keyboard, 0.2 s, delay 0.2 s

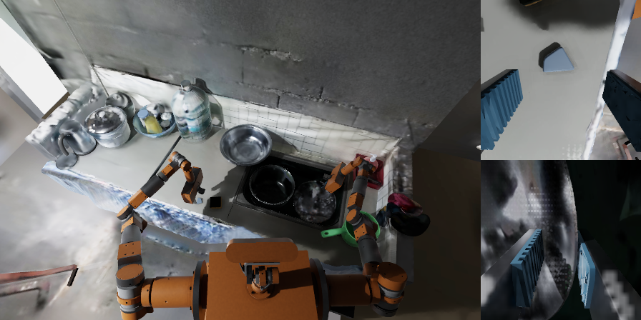R 453 1373 728, -33 94 2, 49 15 86, 23. L -257 1267 625, 0 100 -2, -26 -2 -97, 61. Camera 1493, -2 83 56, 100 2 0

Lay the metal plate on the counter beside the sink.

R> a1 r2 w1 x23 L> f1 s1 x1
